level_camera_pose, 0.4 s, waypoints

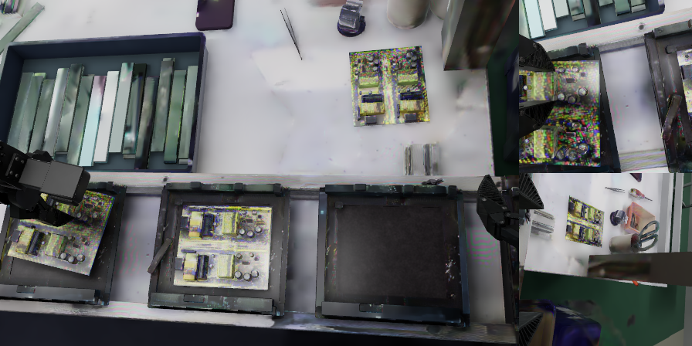R 228 650 209, -8 59 80, 100 0 9, 108. L -440 734 217, 0 100 -1, -25 -1 -97, 36. Camera 860, -16 93 32, 98 17 0
R557662302492559580600500509108 L390683304500600499475499403036

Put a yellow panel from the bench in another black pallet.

L384683301500600500494500400000
